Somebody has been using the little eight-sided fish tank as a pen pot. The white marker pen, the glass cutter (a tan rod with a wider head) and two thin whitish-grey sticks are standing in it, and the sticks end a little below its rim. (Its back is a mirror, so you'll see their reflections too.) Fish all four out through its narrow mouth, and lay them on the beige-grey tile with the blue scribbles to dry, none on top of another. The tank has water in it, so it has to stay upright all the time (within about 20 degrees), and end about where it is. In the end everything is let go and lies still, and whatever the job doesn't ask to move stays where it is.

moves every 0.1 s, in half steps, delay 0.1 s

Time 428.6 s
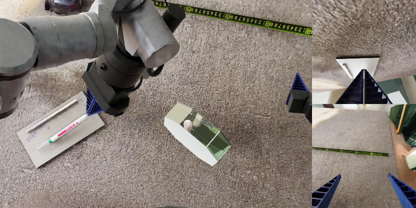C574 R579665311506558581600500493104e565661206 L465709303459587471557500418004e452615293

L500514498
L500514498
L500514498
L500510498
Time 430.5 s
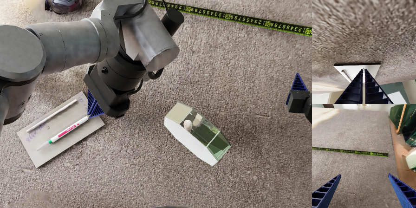C574 R579665311506558581600500493104e565661206 L465713303459587471557500418010e454617292

hold
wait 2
L504476500
L508450499502498500500
L526432497507498493500
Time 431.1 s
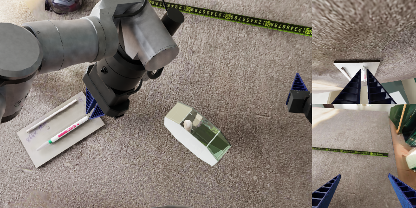C574 R579665311506558581600500493104e565661206 L465710303459587471558500418014e452615293

L541428491509498489500
L547428490511498487500
L545430491511498487500
L543434491511498487500
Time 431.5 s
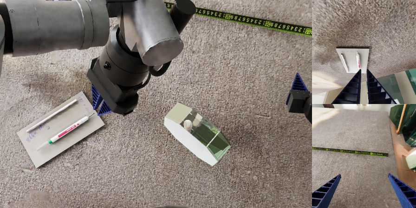C574 R579665311506558581600500493104e565661206 L472696301466591476561502420014e446605296

L543436491511498487500
L545440491511498487500
L547444490513498486500
L549452490513498486500e498458500
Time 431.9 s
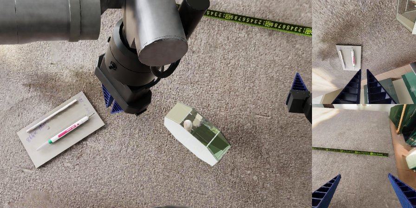C574 R579665311506558581600500493104e565661206 L481683299475595483563503422014e443597296

L551456490511498487500e504462500
L551464490511498487500
L553470490513496486500
L553476490513496486500
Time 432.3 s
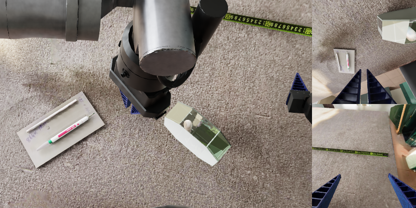C574 R579665311506558581600500493104e565661206 L491675297485598490566503425014e443590296

L553482488511498487500
L551490488511498489500
L551494488511498489500
L549496488511498487500
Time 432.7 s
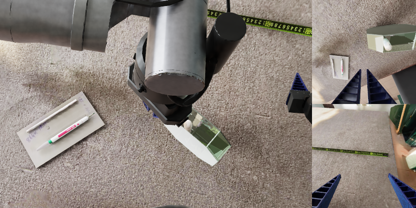C574 R579665311506558581600500493104e565661206 L502673295494600498569503427014e445588296

L545498489513498486500
L541500489513498486500
L539500489511498487500
L537500490511496489500e510514501
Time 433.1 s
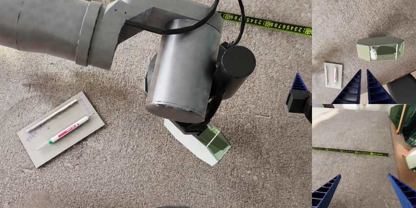C574 R579665311506558581600500493104e565661206 L511673293504600507571502430014e448588296

L535500490511496489500e510514501
L531504488509498489500
L527504491511498489500
L523506491511496489500
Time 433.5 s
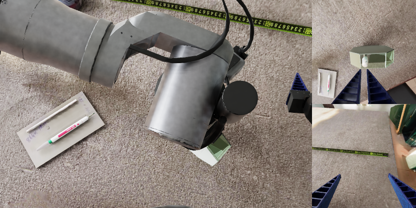C574 R579665311506558581600500493104e565661206 L518673292512598516574502433014e449590297

L519506492509498489500
L511504493505500493500
L507508495504500496500
L510510497504498496500
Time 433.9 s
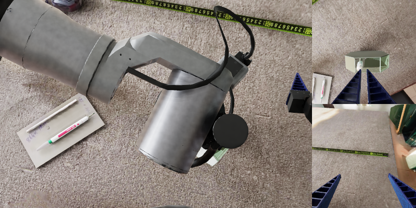C574 R579665311506558581600500493104e565661206 L521674292518596522575501434014e450591297

L505510495
L504508498
L502510500
L500512500
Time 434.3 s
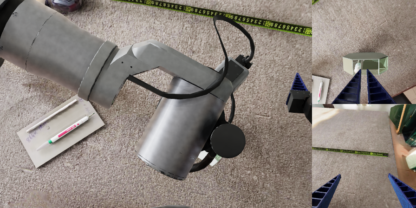C574 R579665311506558581600500493104e565661206 L523675291520595523576500435014e450592297

L500510500
L500506500
L502502502
hold
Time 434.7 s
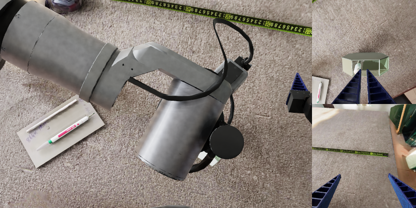C574 R579665311506558581600500493104e565661206 L522677291520595523576500435014e451593297

hold
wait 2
L502508502489500509500
L505514505478500519500
L508514515482498516500
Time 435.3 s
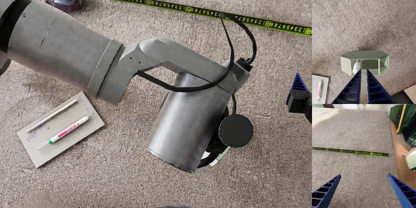C574 R579665311506558581600500493104e565661206 L522678290515598517575500434014e453594296

L506516513487496512500
L503520506493498507500
L500522504
L498522502
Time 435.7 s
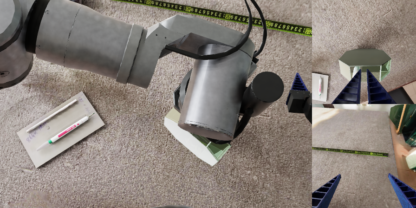C574 R579665311506558581600500493104e565661206 L524682292508599509576500434014e458596296

L498520502
L500512502
L500510500
L500510500
